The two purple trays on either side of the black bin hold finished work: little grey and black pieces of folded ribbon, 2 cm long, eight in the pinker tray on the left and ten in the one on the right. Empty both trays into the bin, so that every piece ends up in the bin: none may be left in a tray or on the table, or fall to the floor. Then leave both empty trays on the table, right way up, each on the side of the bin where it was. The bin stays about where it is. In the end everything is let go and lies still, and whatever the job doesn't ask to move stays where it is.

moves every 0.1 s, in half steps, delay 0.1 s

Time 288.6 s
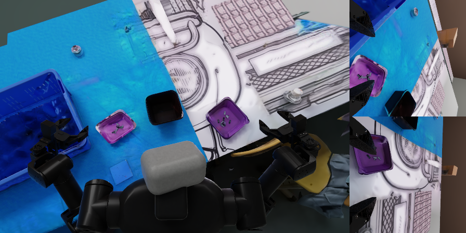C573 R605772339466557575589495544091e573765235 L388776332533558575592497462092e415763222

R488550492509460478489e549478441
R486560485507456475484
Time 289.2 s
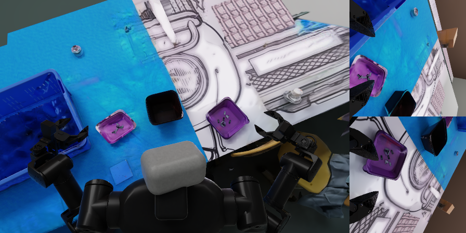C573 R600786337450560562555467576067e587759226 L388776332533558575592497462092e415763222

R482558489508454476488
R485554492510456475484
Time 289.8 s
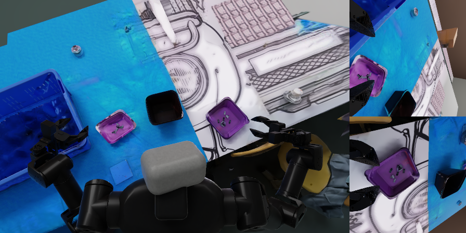C573 R595802334442570542500449586043e600752235 L388776332533558575592497462092e415763222

R483550496510454475500
R485548498511454474500
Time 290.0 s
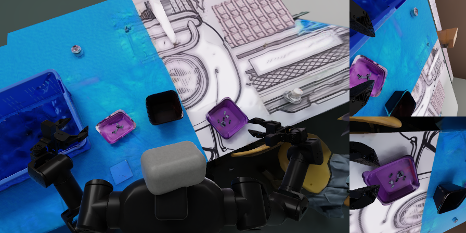C573 R592808333443575533476446580040e603750242 L388776332533558575592497462092e415763222

R486546499511456474500
R487538501508462479500
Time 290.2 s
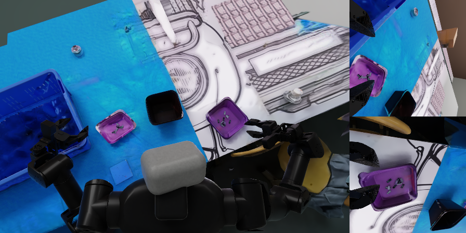C573 R591814332445579527457446572040e604748248 L388776332533558575592497462092e415763222

R489528502508470485500
R496514504505484493500e508488517
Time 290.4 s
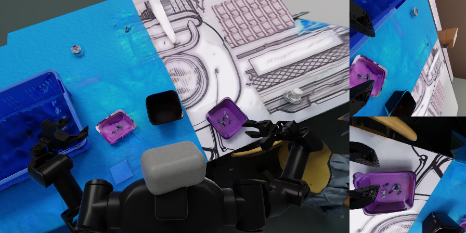C573 R590817332448582523446447565040e604747253 L388776332533558575592497462092e415763222

R498502504e510490502
R504502499
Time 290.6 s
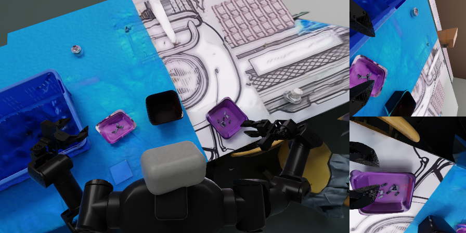C573 R589817332447582523445446564040e605747254 L388776332533558575592497462092e415763222

hold
hold
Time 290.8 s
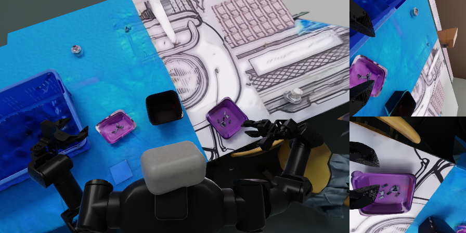C573 R590817332447582522444447564040e605746254 L388776332533558575592497462092e415763222

hold
R483524505500498500500
R467544508500496500500
R464544511500498500482
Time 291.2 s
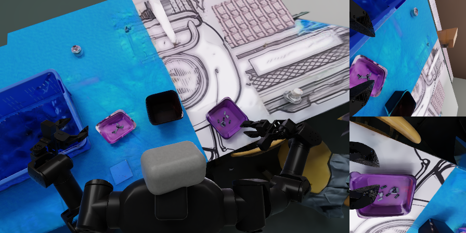C573 R588821333448582521443448564040e604747255 L388776332533558575592497462092e415763222

R472536514500500500482e497500508
R485518511501500501464e507492502
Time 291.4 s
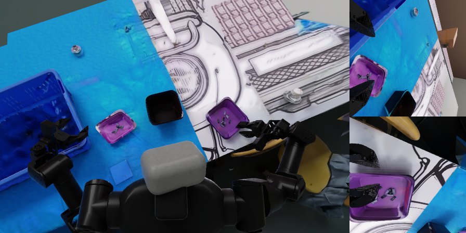C573 R584825334447582521443447563031e602748257 L388776332533558575592497462092e415763222

R500508497500498497473
R501500499500500500484
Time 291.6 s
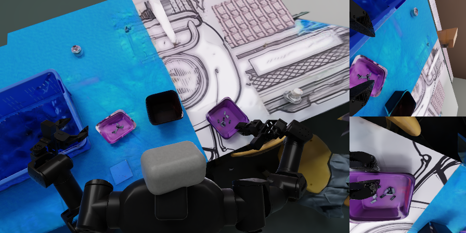C573 R583827335447582521443447563009e602748257 L388776332533558575592497462092e415763222

hold
hold
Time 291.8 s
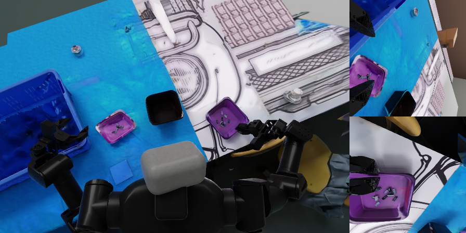C573 R583827334447582521443447563003e602748257 L388776332533558575592497462092e415763222

hold
hold
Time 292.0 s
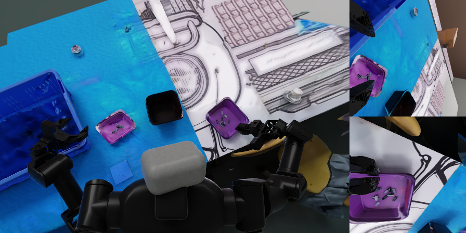C573 R583827334447582521443447563003e603748257 L388776332533558575592497462092e415763222

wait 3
R499474501500498497498
R494450503
R471428513502496496498
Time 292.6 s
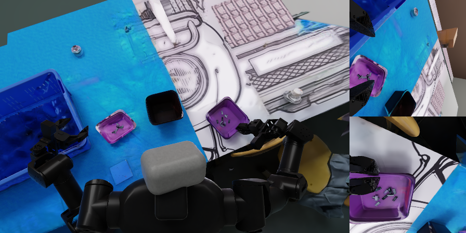C573 R582822335448583521442448563003e603748255 L388776332533558575592497462092e415763222

R451420518502494493498e511498471
R427420524503488489498e505500485
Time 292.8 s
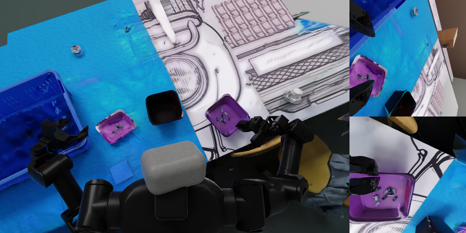C573 R578813338449584521441448562003e604748253 L388776332533558575592497462092e415763222

R418428523501486486498
R408430530503486489498
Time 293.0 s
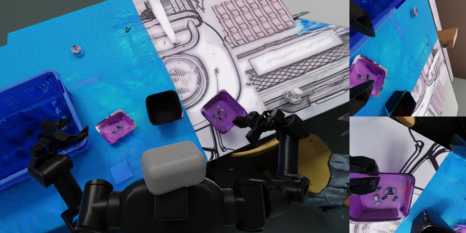C573 R573808339453586519437452560003e604748252 L388776332533558575592497462092e415763222

R406430537505486487498
R406434537505486487498
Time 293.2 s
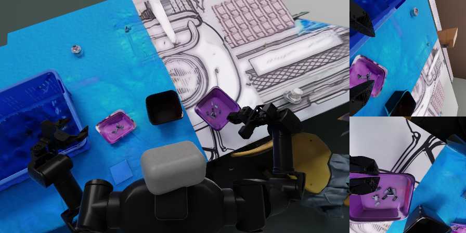C573 R565801342456588518432455557003e602749255 L388776332533558575592497462092e415763222

R404432537505486487498e492488556
R401442540503486486498e491480568
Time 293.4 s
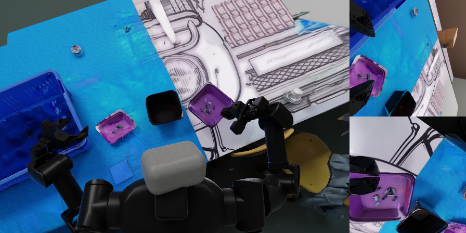C573 R556795346460590517428457554003e600749260 L388776332533558575592497462092e415763222

R401452540504484483498
R393470541504484483498
